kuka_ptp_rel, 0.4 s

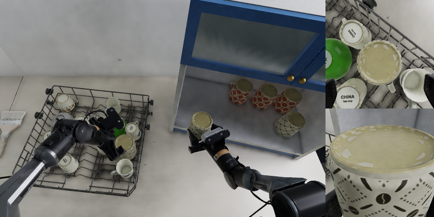R joints 12 93 -17 -11 -53 2, 351 -196 155, 90 34 -28, 36 -93 3, 81. L joints -22 90 -63 -17 50 44, 305 118 180, 25 -34 -91, -84 -53 -3, 99. Camera 11 -2 871, 52 -7 -85, -6 -100 4

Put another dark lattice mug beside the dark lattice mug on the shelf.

R: PTP_REL {A1 -0.47, A2 1.89, A3 -2.91, A4 14.83, A5 -3.45, A6 -3.24}
R: GRIP(63.7)
L: PTP_REL {A1 0.00, A2 0.61, A3 0.42, A4 -0.53, A5 -1.28, A6 0.87}
L: GRIP(99.6)
